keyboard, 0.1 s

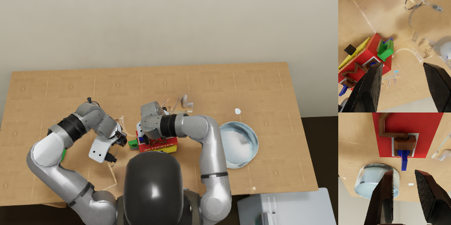R 16 895 318, 34 94 6, -23 2 97, 24. L -162 863 267, 4 100 7, -89 0 45, 47. Camera 1046, 1 92 39, 100 -1 0

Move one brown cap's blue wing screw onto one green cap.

R> f5 x1 L> x1
